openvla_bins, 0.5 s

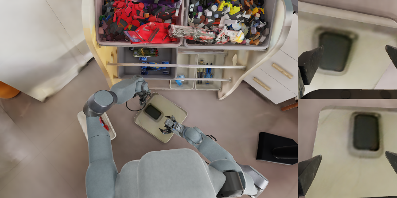R 94 166 1312, -55 -15 82, 52 -83 19, 93. L -11 15 1392, 20 37 91, 42 -87 26, 88. Camera 1452, 0 -29 -96

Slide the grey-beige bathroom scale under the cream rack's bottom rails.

184 176 139 98 156 136 232 128 128 128 128 128 128 219
